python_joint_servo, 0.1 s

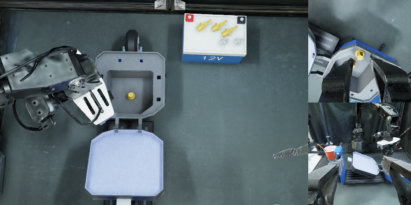R joints -1 -56 68 1 -15 -1, -1 -170 308, 1 100 4, 100 -1 1, 69. L joints 28 4 19 0 65 175, 173 143 109, 2 -2 -100, 85 53 0, 27. Camera 9 18 883, 19 1 -98, 2 -100 -1
right.servo_j([-0.021, -0.978, 1.188, 0.017, -0.266, -0.015])
right.gripper.move(0.069)
left.servo_j([0.491, 0.072, 0.325, 0.005, 1.136, 3.049])
left.gripper.move(0.027)

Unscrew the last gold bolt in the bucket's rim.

left.servo_j([0.481, 0.088, 0.328, 0.002, 1.146, 3.051])
left.gripper.move(0.028)
